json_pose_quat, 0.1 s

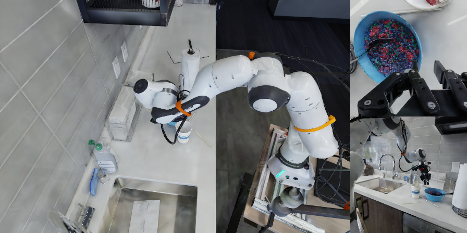R 650 75 277, -7 -37 -93, 11 92 -38, 32. Camera 245 708 1157, 31 -58 -76, -88 -47 0
{"arm": {"position": [0.650, 0.075, 0.277], "rotation": [0.023, -0.062, -0.979, 0.191], "gripper": 0.032}}

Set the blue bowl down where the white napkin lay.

{"arm": {"position": [0.654, 0.068, 0.270], "rotation": [0.017, -0.080, -0.979, 0.189]}}
